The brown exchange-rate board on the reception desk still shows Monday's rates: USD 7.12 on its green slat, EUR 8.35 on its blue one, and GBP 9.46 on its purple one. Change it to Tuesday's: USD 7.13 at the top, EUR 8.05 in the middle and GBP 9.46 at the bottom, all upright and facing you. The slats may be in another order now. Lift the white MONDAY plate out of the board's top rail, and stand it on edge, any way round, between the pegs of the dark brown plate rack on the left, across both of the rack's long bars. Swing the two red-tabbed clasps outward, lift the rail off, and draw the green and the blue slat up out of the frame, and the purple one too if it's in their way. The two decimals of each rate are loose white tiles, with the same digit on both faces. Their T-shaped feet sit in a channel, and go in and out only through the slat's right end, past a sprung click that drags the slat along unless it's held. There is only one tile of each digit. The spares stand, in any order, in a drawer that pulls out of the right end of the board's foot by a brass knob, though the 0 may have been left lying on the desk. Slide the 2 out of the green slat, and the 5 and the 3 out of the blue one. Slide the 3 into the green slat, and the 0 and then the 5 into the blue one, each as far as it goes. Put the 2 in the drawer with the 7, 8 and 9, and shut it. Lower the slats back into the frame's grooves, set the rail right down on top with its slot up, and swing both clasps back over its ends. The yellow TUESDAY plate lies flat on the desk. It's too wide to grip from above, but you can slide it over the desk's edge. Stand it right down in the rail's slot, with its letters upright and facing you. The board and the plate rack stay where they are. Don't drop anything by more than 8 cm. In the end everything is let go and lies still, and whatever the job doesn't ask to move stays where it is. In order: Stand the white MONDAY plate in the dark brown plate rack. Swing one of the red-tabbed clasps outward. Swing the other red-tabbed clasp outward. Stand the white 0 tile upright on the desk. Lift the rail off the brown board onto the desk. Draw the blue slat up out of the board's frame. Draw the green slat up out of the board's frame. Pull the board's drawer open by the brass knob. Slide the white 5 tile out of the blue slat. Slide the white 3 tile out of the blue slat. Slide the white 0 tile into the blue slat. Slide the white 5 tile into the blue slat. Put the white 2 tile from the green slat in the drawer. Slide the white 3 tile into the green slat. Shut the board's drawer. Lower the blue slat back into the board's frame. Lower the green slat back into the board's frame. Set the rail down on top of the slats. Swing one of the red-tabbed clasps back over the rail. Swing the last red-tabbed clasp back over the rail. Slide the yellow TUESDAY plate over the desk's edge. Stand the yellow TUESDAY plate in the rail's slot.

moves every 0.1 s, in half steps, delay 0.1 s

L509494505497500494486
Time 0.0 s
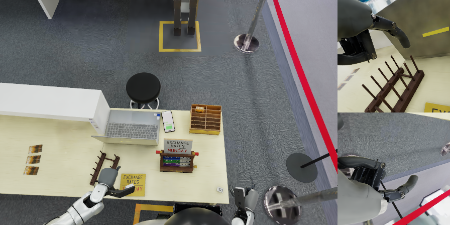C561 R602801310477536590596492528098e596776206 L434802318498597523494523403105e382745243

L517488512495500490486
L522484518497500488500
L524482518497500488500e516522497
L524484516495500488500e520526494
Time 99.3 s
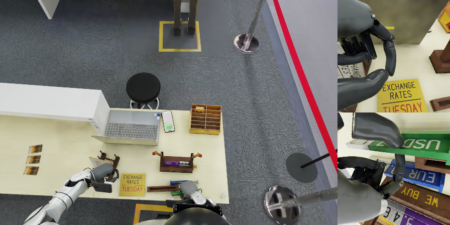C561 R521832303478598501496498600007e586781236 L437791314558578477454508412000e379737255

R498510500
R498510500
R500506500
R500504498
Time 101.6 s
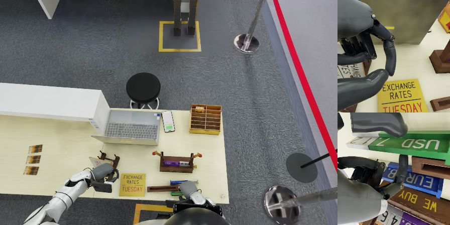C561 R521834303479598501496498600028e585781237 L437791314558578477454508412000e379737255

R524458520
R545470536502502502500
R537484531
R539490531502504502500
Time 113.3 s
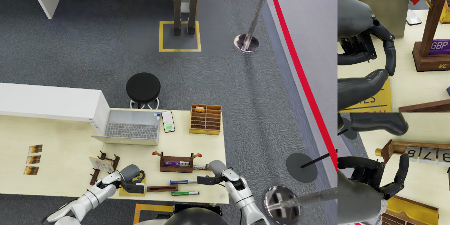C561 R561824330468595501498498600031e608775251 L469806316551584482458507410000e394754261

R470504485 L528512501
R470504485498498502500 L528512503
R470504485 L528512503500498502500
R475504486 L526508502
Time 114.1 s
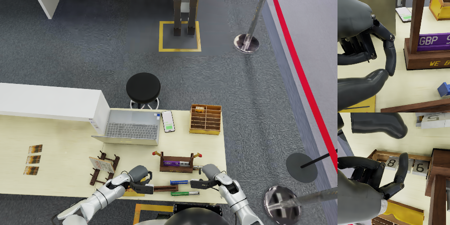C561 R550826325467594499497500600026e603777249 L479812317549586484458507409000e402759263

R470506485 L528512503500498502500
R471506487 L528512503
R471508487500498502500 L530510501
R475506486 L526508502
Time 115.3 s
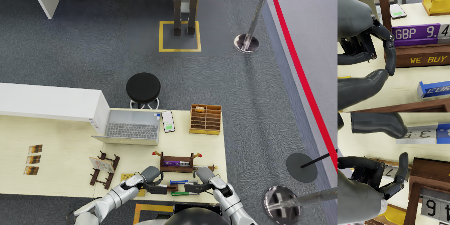C561 R543829321466594498496500600026e599779247 L495819318546588486460507409000e416765266

L526508502
L526512502
L530510501502500500500
L528508501
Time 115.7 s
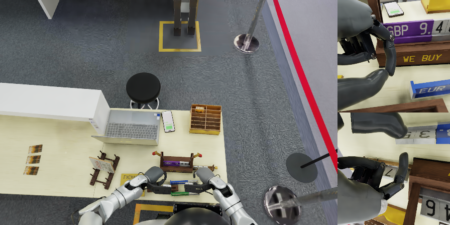C561 R542829321466594498496500600026e599779247 L499822318545588487461506408000e421766267

L526508502500498502500
L522506502
L520506500
L518506500
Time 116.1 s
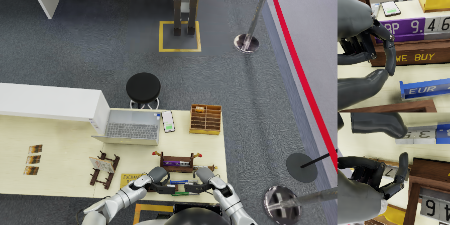C561 R542829321466594498496500600026e599779247 L503824318544589487462506408000e425767268

L518506500502500502500
L516504501
L514504501
L508502501
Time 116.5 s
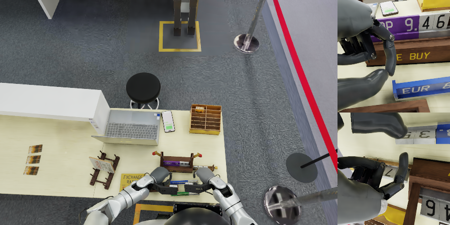C561 R542829321466594498496500600026e599779247 L506825319543589488462506408000e428768268

L506504499
L506506499
L506506499
L506506499
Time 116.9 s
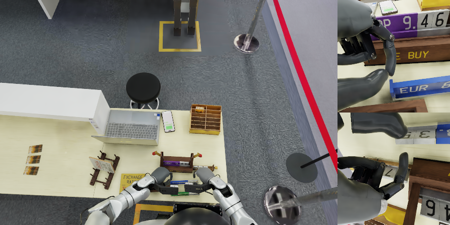C561 R542829321466594498496500600026e599779247 L507826319543589488462506408000e430768268

L506506499
L506506499
L506506501
L506506501
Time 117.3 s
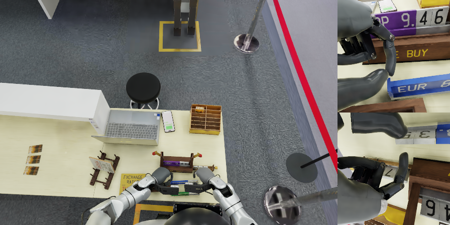C561 R542829321466594498496500600026e599779247 L508827319543589488462506408000e431768269

L508506499
L506506499
L506506499
L506506499
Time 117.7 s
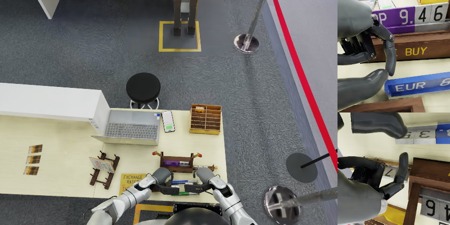C561 R542829321466594498496500600026e599779247 L508829319543589488462506408000e433768269

L506504499
L504502500
hold
hold
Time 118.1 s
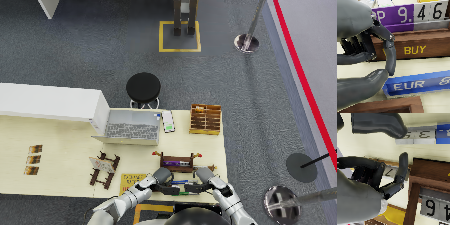C561 R542829321466594498496500600026e599779247 L509830319543589488462506408000e435768269

hold
L502502500
L500504500502500502500
L500506500
L500508500
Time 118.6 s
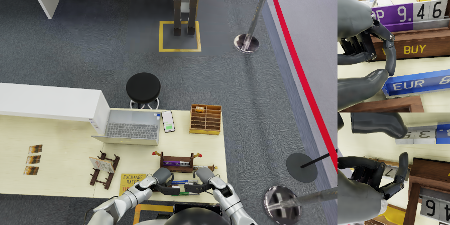C561 R542829321466594498496500600026e599779247 L509830319543590489462507408000e435768269

L500508500
L502506500
L500506500
L500500500
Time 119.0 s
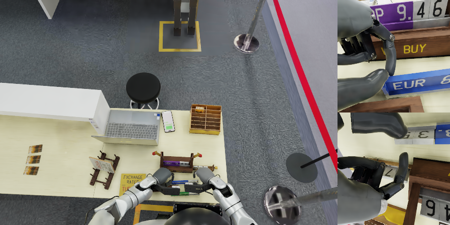C561 R542829321466594498496500600026e599779247 L509831319543590490462508408000e436768269

L500500500
hold
hold
hold
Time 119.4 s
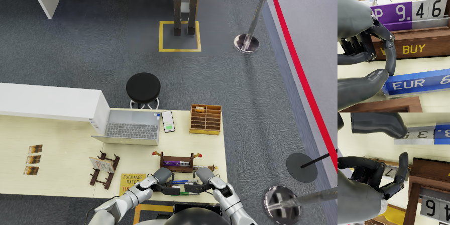C561 R542829321466594498496500600026e599779247 L510831319543590489462507408000e436768269

hold
L500504500
hold
hold
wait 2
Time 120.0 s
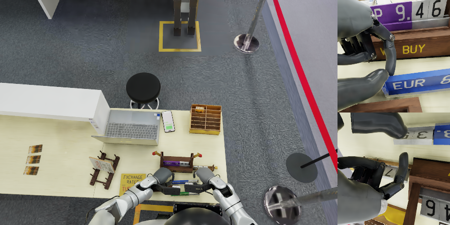C561 R542829321466594498496500600026e599779247 L510831319543590489462507408000e437768269

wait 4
R504512500
R510526501502502500500
R506530499
R500528498
R498516500498500500490
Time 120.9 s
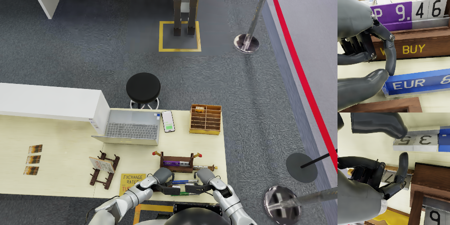C561 R544834320466594500497499600026e598779247 L510831319543590489462507408000e437768269

R500504502500500500490
R498498502500500500491
R498498502500500500494
R498498502500500500491
